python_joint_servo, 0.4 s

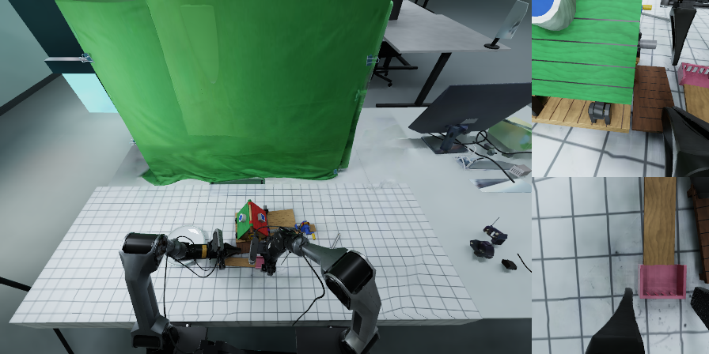R joints 40 108 -60 21 31 -67, 252 -18 27, 0 33 -94, 100 -3 -1, 62. L joints -2 119 -37 82 -64 -15, 296 94 22, 21 -88 -42, -97 -23 0, 0. Camera -58 -43 899, 65 2 -76, 2 -100 -1
right.servo_j([0.693, 1.889, -1.050, 0.360, 0.542, -1.176])
right.gripper.move(0.062)
left.servo_j([-0.030, 2.072, -0.646, 1.435, -1.109, -0.263])
left.gripper.move(0.000)

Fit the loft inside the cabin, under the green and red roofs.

right.servo_j([0.705, 1.915, -1.038, 0.397, 0.492, -1.198])
